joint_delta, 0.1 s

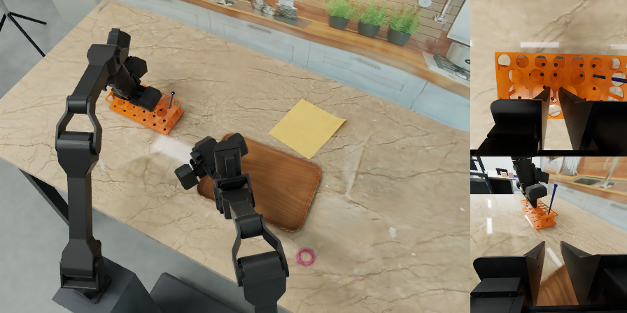R joints 38 118 66 28 -16 -15, 406 154 90, 52 76 -38, 85 -51 12, 25. L joints 23 136 122 -62 6 24, 485 415 50, 25 0 -97, -2 -100 -1, 10. Camera -89 -191 1036, 46 23 -86, 45 -89 0

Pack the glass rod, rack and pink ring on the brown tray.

R521624588681505644506 L500500500500500500490
